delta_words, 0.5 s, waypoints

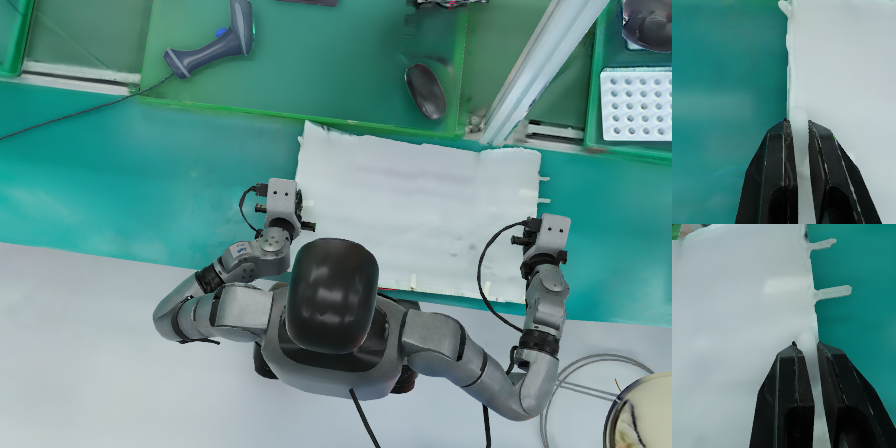R 355 1487 236, 3 63 78, 98 11 -13, 8. L -75 1491 291, 18 65 74, 98 -12 -14, 9. Camera 1529, 0 99 15, 100 0 0

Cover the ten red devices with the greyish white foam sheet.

R left 23 away 4 tipleft 1 close 8 L left 20 up 2 away 8 tipaway 0 close 9
